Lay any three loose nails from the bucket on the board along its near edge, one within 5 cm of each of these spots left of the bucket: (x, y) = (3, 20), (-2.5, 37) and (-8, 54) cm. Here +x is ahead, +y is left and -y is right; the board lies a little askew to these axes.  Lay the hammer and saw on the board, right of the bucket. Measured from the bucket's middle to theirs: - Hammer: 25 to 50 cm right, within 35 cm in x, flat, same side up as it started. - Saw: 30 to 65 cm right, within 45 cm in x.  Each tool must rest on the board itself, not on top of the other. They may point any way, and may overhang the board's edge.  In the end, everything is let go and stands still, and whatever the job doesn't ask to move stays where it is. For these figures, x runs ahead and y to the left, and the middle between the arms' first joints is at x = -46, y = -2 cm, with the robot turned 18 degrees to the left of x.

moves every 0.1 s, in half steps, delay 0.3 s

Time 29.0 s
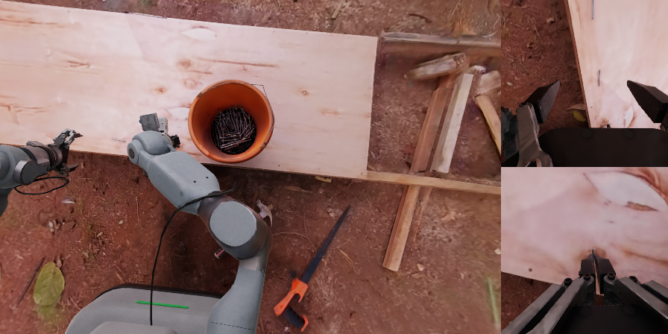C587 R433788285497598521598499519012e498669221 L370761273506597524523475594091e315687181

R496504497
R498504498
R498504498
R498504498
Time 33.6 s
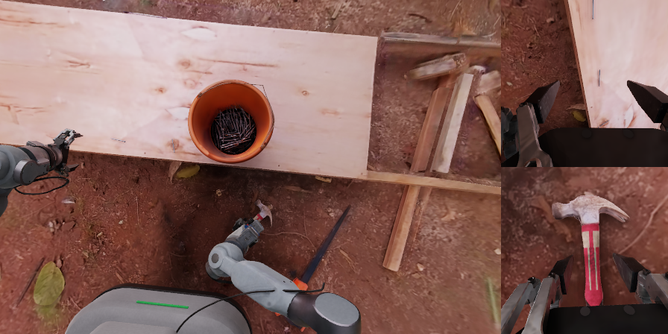C587 R503819211526594522566500425055e548691166 L370761273506597524523475594091e315687181

R498502498500500500474e497510483
R499504496500500500477e496512479
R499504496500500500477
R499486496500500500477
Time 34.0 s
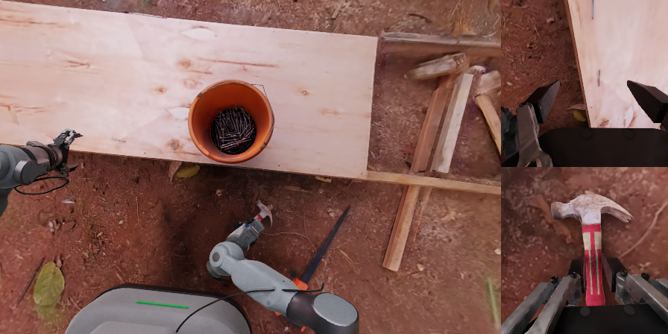C587 R503820212525594523567500426024e548692166 L370761273506597524523475594091e315687181

R499468496
R500428502
R499400512e535464479
R503382525502494502490e540456474
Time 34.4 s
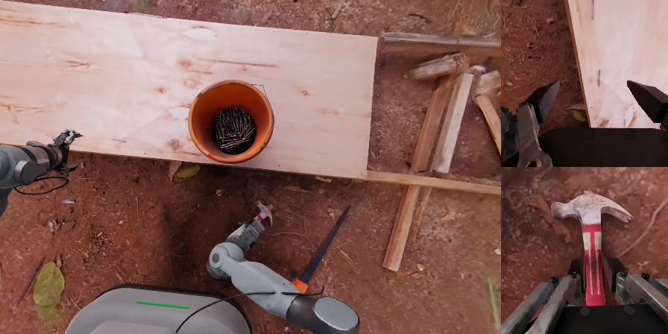C587 R503819211526594522567499425024e549692163 L370761273506597524523475594091e315687181

R504380529502492502490
R514384540502490502490
R516392548504490503490
R518418543504492501490
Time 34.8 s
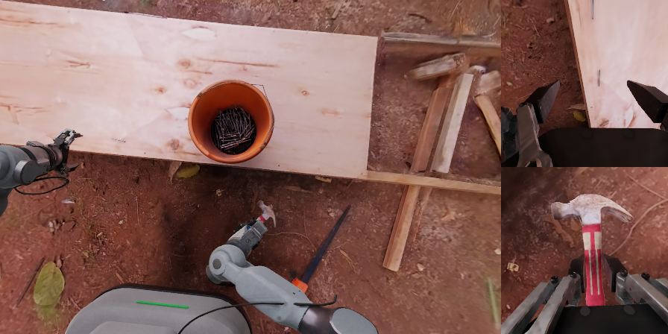C587 R505801212526594522568498427024e555685160 L370761273506597524523475594091e315687181

R510442531502494500490
R501472515
R502486509
R499494504
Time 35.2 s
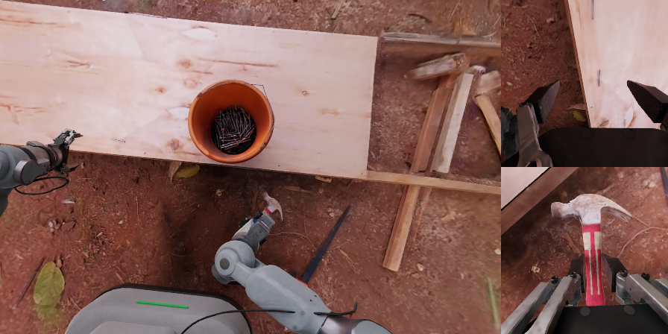C587 R509783219524594523573499431024e562675159 L370761273506597524523475594091e315687181

R499496504
R499496504
R499496504
R499496504
R499496504
R499496504
R499496504
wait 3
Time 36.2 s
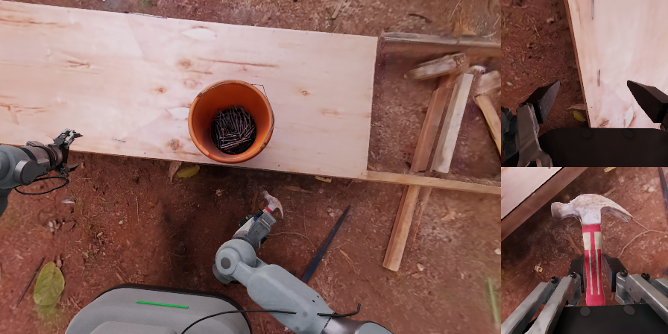C587 R509780220523594524573499432024e562673159 L370761273506597524523475594091e315687181

hold
R514500519500496500490
R527498538500492502490
R558496575500486500490
R576496598500480500490
R590494615500480500490
R596496616500480500490
